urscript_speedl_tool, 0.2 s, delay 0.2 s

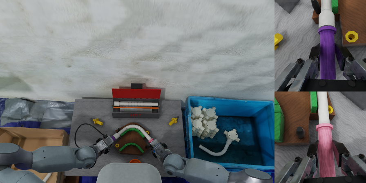R 135 1352 404, -21 80 57, 74 -24 62, 26. L -130 1351 421, 29 81 52, 64 24 -73, 26. Camera 1555, 2 87 49, 100 -2 0

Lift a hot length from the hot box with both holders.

speedl(in_tool([0.004, 0.003, 0.002, 0.00, 0.00, 0.00]), a=5) # right
rq_move(255) # right
speedl(in_tool([0.005, 0.002, 0.000, 0.00, 0.02, 0.00]), a=5) # left
rq_move(255) # left
